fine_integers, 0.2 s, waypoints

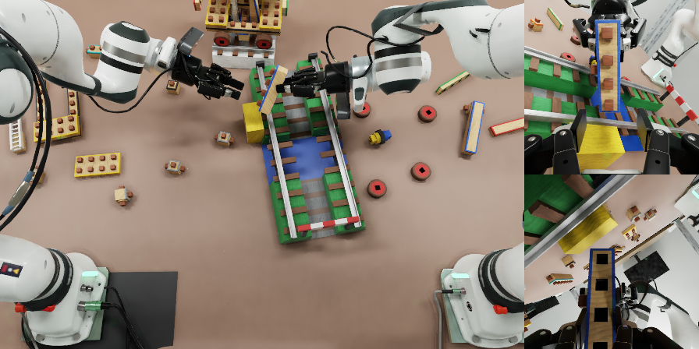R 473 -22 185, 0 98 -22, -84 12 53, 32. L 472 91 163, -29 -93 -25, -84 12 52, 55. Camera -93 19 1035, 35 1 -94, 0 -100 -1
47305,-2170,18464,-9903,18245,14591,3196,47198,9050,16295,14708,-11221,4931,5473

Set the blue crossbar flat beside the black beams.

47213,-2254,18385,-9907,18281,14591,12,46998,7571,15656,14575,-11019,4868,5506
